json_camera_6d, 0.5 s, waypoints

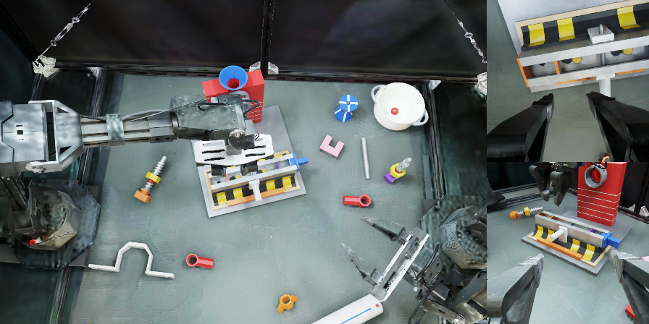R 218 139 782, -77 -57 28, 64 -73 24, 60. L -21 23 869, -2 36 93, 99 -10 7, 30. Camera 943, 0 -36 -93
{"right": {"position": [0.218, 0.139, 0.782], "rotation": [-0.068, -0.369, -0.927, 0.635, -0.732, 0.245], "gripper": 0.060}, "left": {"position": [-0.021, 0.023, 0.869], "rotation": [-0.122, -0.925, 0.359, 0.992, -0.104, 0.067], "gripper": 0.030}}

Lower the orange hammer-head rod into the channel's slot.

{"right": {"position": [0.218, 0.139, 0.782], "rotation": [-0.068, -0.370, -0.926, 0.635, -0.732, 0.246], "gripper": 0.060}, "left": {"position": [-0.099, 0.019, 0.881], "rotation": [0.077, -0.901, 0.426, 0.996, 0.093, 0.017], "gripper": 0.037}}
